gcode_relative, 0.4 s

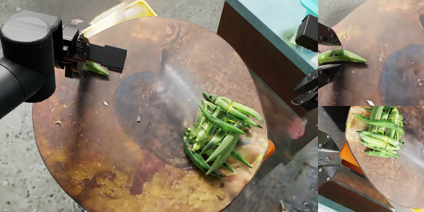R 401 -348 273, 15 22 -97, 82 -57 0, 25. L 631 92 172, 32 -10 -94, -85 41 -33, 38. Camera 148 11 957, 39 -9 -92, -21 -98 0

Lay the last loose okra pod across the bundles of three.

T1 G91 G1 X0.0 Y0.0 Z0.0 A0.0 B0.0 C0.0 S26.1
T2 G91 G1 X3.1 Y-0.3 Z-8.2 A0.0 B0.1 C0.9 S38.3
